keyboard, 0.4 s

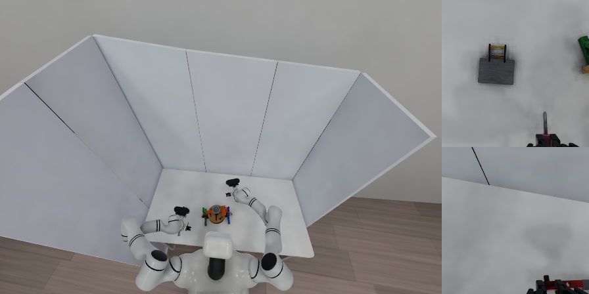R 44 1254 551, -23 89 40, 96 14 25, 20. L -266 1275 309, 2 99 16, 98 1 -20, 12. Camera 1334, -1 77 63, 100 2 0

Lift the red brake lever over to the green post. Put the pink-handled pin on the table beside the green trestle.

R> d14 r27 s45 k7 e2 j7 x20 L> d41 r7 s23 q5 x12
